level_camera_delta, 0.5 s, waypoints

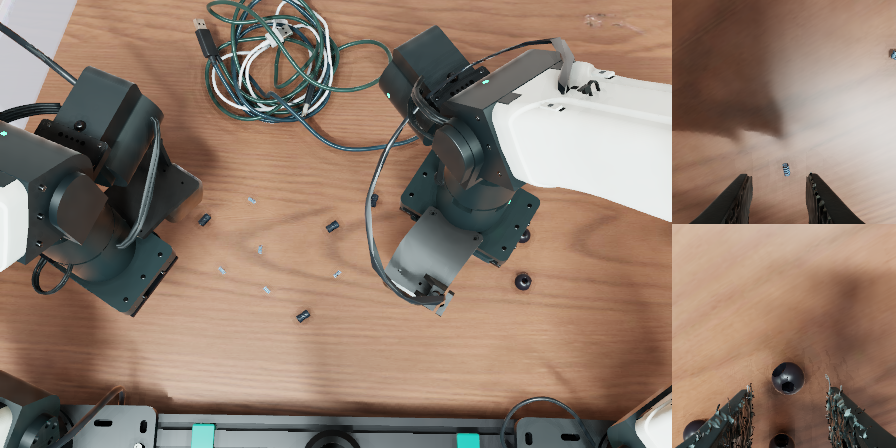R 108 653 211, 0 100 -1, -85 0 53, 34. L -195 643 169, 1 100 1, 83 0 -56, 28. Camera 685, -1 95 32, 100 1 0

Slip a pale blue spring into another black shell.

R500500500500500500501 L497518487497500502500
